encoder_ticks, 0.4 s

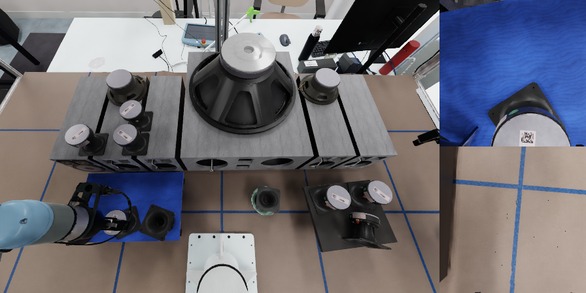R joints 87 -98 99 -86 133 2, 443 -808 186, 0 -3 -100, 7 -100 3, 88. L joints -9 -71 -145 -99 -95 -77, 163 357 179, 0 1 -100, -11 -99 -1, 87. Camera 165 11 811, 39 -1 -92, -1 -100 1
3033,939,3170,1072,3560,2073,88,1948,1238,393,922,966,1168,87

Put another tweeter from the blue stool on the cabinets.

3033,939,3170,1072,3560,2073,88,1951,1231,419,902,969,1166,88
